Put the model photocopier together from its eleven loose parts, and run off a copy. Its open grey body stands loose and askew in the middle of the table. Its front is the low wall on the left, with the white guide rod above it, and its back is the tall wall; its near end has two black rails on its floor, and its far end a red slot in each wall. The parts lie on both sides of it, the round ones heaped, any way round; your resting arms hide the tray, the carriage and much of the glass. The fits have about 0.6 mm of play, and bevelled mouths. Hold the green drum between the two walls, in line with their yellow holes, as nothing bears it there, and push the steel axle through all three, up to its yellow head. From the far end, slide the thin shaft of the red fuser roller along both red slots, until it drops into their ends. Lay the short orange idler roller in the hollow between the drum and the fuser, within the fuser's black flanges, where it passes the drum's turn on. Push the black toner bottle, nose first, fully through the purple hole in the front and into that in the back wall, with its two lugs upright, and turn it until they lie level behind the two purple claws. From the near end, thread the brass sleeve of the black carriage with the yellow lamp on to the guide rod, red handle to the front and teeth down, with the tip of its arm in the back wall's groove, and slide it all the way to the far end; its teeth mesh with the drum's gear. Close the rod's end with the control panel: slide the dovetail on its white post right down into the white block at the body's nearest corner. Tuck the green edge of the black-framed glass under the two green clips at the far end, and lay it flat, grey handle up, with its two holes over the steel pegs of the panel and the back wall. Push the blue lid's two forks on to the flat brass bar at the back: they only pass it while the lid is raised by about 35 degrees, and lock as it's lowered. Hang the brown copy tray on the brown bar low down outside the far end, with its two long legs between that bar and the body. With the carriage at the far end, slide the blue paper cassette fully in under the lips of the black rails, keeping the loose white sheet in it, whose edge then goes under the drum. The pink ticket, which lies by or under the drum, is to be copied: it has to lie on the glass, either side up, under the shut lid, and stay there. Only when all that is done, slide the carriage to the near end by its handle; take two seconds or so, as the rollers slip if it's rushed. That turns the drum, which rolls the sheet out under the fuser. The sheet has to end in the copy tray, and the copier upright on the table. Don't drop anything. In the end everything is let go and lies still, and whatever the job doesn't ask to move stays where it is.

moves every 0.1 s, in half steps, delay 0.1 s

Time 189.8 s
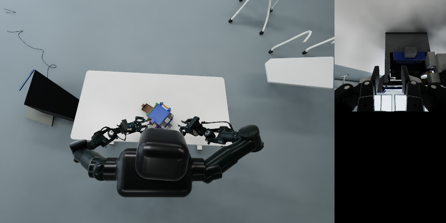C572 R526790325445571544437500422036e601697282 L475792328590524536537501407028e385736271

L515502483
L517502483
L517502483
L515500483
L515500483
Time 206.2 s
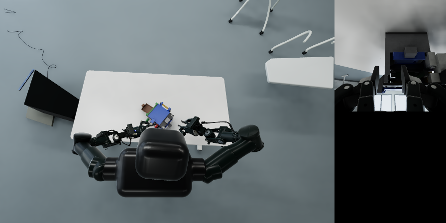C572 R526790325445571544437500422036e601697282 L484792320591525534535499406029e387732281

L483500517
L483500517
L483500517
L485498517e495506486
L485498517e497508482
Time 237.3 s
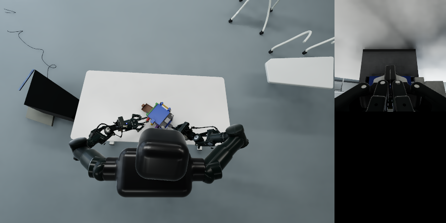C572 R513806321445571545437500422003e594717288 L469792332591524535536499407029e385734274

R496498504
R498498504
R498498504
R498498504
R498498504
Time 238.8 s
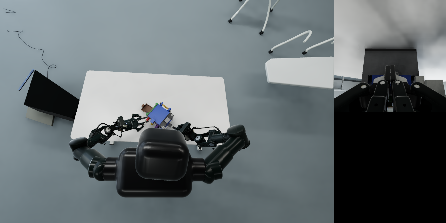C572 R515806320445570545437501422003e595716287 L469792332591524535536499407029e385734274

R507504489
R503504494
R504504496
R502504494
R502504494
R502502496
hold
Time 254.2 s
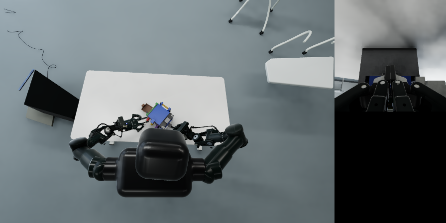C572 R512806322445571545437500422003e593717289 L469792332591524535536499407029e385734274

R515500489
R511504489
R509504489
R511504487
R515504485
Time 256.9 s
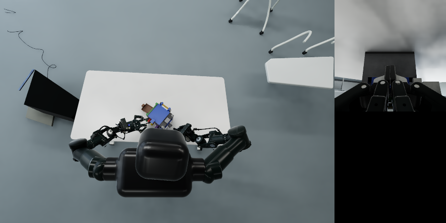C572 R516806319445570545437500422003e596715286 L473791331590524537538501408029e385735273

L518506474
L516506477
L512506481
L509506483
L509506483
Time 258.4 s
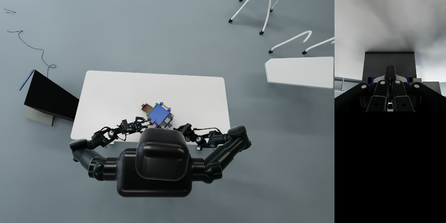C572 R516806319445570545437500422003e596715286 L476792328590524536537499407029e384735272

L465500469
L462506483498484504500
L469510509497468506500
L476508520497462506500
L478508524497460506500
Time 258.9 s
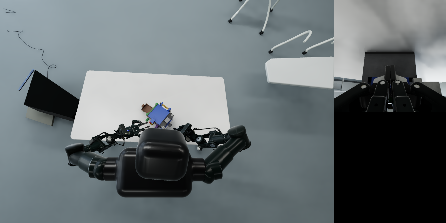C572 R516806319445570545437500422003e596715286 L470794324584528546548499412029e381734266

L480506524496460504500
L480508524496462504500
L484508525496462504500
L484508527496460504500
L496506526498474502500
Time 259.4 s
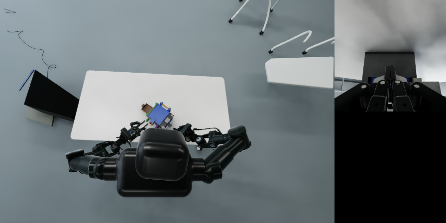C572 R516806319445570545437500422003e596715286 L465798329563535570574500433029e382736259

L506504526500490500500e512508525
L504504528500494500500e509502535
L500498526
L502498522
L500500522
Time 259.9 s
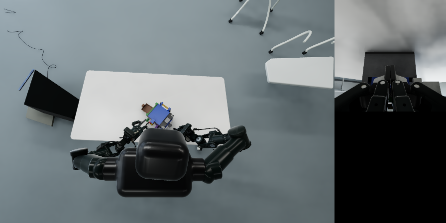C572 R516806319445570545437500422003e596715286 L467800332557537573579499439029e385739262

L502500522e508500525
L502502524e508500529
L500498522
L495496516
L493496513
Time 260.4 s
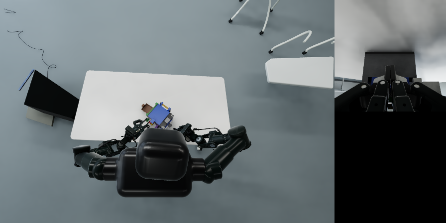C572 R516806319445570545437500422003e596715286 L469801334557537573579499439029e386740265

L493496513
L493494513
L493494513
L495496508
L497498506
L498498504
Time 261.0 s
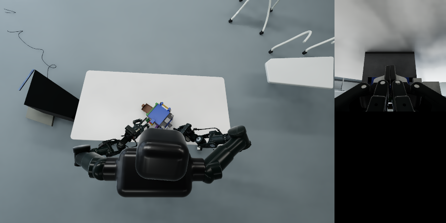C572 R516806319445570545437500422003e596715286 L469800335557536574580500439029e386740266

hold
hold
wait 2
L496500502
L494500504
L492500505
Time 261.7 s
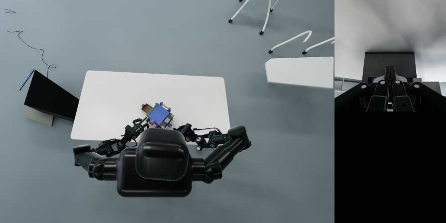C572 R516806319445570545437500422003e596715286 L468800336556536574580499440029e386740266

L492500505
L494502502
L496502502
Le501496510
hold
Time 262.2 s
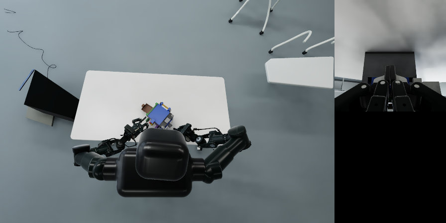C572 R516806319445570545437500422003e596715286 L468800337556536574580499440029e386739266

hold
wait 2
L496502500
L496504500
L496506500
L496508502
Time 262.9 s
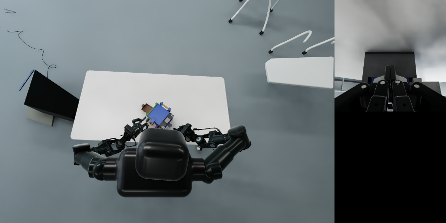C572 R516806319445570545437500422003e596715286 L468800337557536574580499439029e386739267

L496510502
L496510500
L498510500
L498510500
L496512500
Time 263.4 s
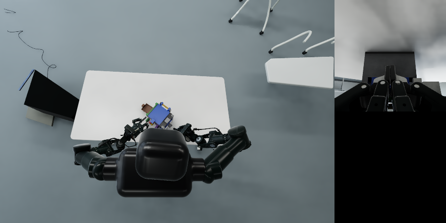C572 R516806319445570545437500422003e596715286 L468801337557536574579499439030e386739267

L496512500
L496510500e503500510
L496508500e503498510
L496504502
hold
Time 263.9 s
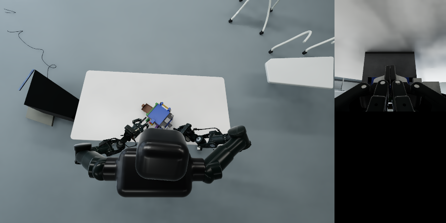C572 R516806319445570545437500422003e596715286 L468803337557536574579499439030e387740268

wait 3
L496502502
L494502502
L494502502
L494502502
L494502502
L494502502
L494502502
L494502502
L494502502
L494502502
L494502502
L494502502
L494502502
L494502502
L494502502
L494504502
L494506502
L494506502
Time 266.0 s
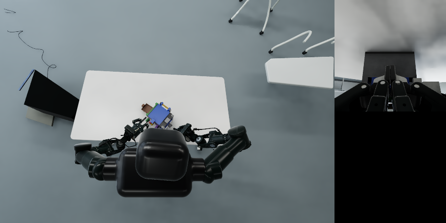C572 R516806319445570545437500422003e596715286 L468803337557536574579499439030e387740268

L494508502
L494510502
L494510502
L494508502
L494506502
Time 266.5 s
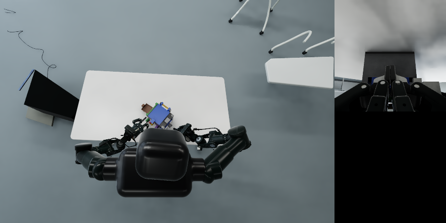C572 R516806319445570545437500422003e596715286 L468804337557536574579499439030e388740268

L494506502
L494504502
L494504502
L494504502
L494504502
L494504502
L494504502
L494504502
L494504502
L494504502
L494504502
L500502496
L505500492
L492500473
L476500456
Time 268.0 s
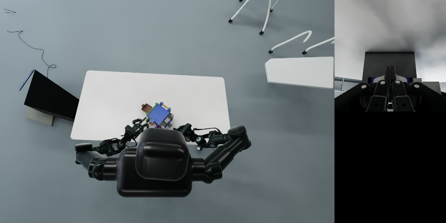C572 R516806319445570545437500422003e596715286 L467804336556536575580500440030e387740268

L484492453502514496500
L501480462503528494500
L512474473503536494500
L516470481505538494500
L519468482507538493500
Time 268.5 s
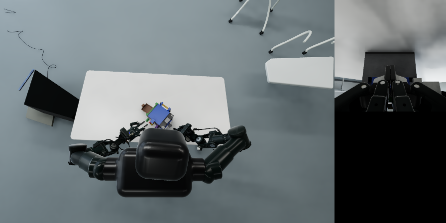C572 R516806319445570545437500422003e596715286 L465801328568533565570498428029e382735267

L519468482505538494500
L519468482505538494500e497492510
L519468484507540493500e503500508
L522482496504524496500
L527488508502510498500
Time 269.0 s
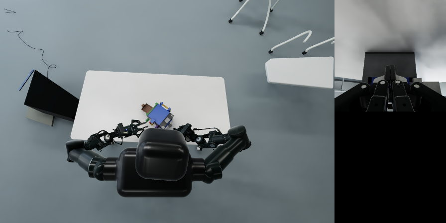C572 R516806319445570545437500422003e596715286 L468793324588526539541500409029e381731271

L528490504500508496500
L520492500500506496500
L518496501e507516493
L520496500e509516491
L520498500
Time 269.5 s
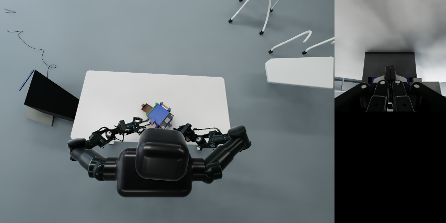C572 R516806319445570545437500422003e596715286 L472792327590525537538500407029e383732273

L520498500
L522498502
L500500500500500500500
L500500500
L491500493
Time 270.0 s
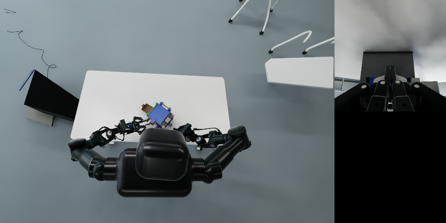C572 R516806319445570545437500422003e596715286 L471793329589526537539500408029e383733273

L501498488
L505498488
L509496489
L509496491
L507496491
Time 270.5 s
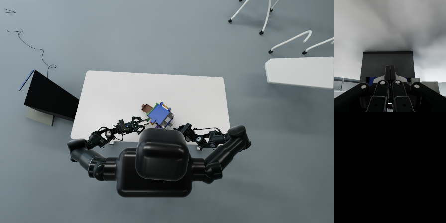C572 R516806319445570545437500422003e596715286 L470793329589526538539500408029e383733272

L507498491
L505498494
L506500496
L504500496
hold
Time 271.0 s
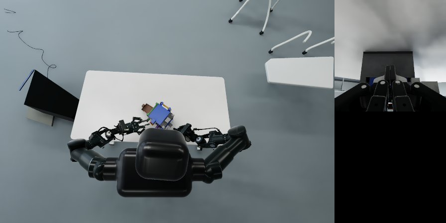C572 R516806319445570545437500422003e596715286 L470793328589525537538500408029e383733272

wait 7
L506498496
L513496491
L515498491
L514498495
L512500503
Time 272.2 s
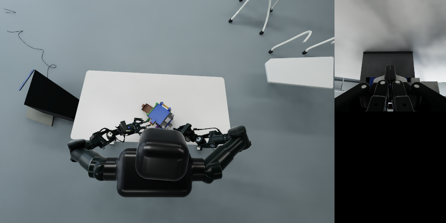C572 R516806319445570545437500422003e596715286 L473792326590525537538500408029e383733272

L511500509
L511500511e510512499
L511500511e510512497
L510502503
L510502497
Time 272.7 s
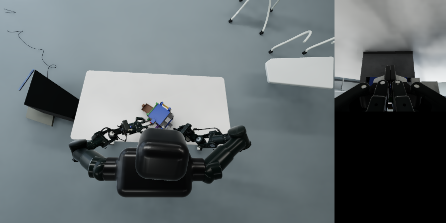C572 R516806319445570545437500422003e596715286 L476792327590525537538500407029e384735272

L510500495
L511500493
L513500491
L513500489
L513500489
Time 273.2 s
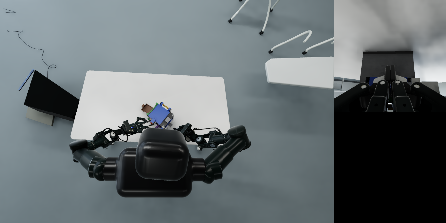C572 R516806319445570545437500422003e596715286 L478792326589525538539500408029e385735271

L515500487
L517500487
L517500487
L511500491
L505500494
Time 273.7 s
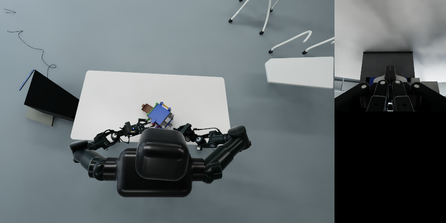C572 R516806319445570545437500422003e596715286 L480792325589525538539500408029e385736271

L504500496
L504500496
L504500496
L504500496
L504500496
L504500496
L504500496
L502500496
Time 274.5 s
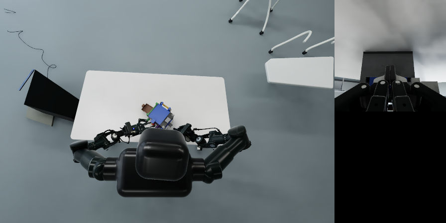C572 R516806319445570545437500422003e596715286 L481792324589525537539500408029e385736271

hold
hold
hold
L504500496
L506500496
L507500493
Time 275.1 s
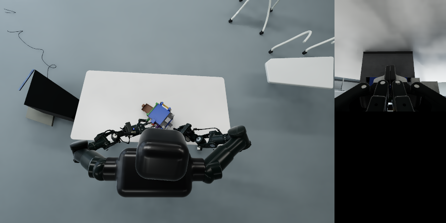C572 R516806319445570545437500422003e596715286 L481792324589525537538500408029e385736271

L508502495
hold
hold
L497502506
L497502506
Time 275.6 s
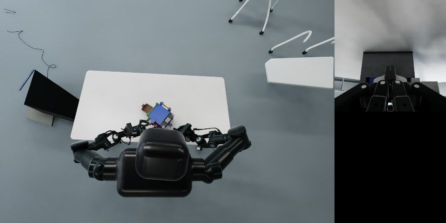C572 R516806319445570545437500422003e596715286 L483792322590525536537500407029e385737271

L496502504
L496500504
L496500504
L496500504
L498500504
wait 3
L493498507
L489498509
L485500511
